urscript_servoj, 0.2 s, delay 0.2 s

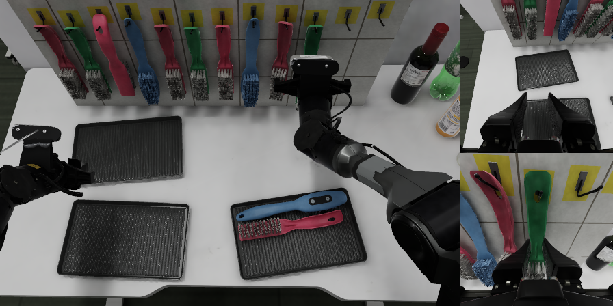R joints 32 118 -73 56 -39 -43, 535 -126 213, 98 -2 -20, -2 -100 0, 23. L joints 13 73 -40 -21 29 31, 310 336 169, 56 -4 -83, -7 -100 1, 38. Camera -6 -2 853, 46 4 -89, 3 -100 -3
servoj([0.5566, 2.0633, -1.2748, 0.9745, -0.6843, -0.7563]) # right
rq_move(197) # right
servoj([0.2249, 1.2682, -0.6962, -0.3640, 0.5006, 0.5493]) # left
rq_move(158) # left

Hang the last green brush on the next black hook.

servoj([0.5506, 2.0811, -1.2872, 0.9790, -0.6872, -0.7612]) # right
rq_move(255) # right
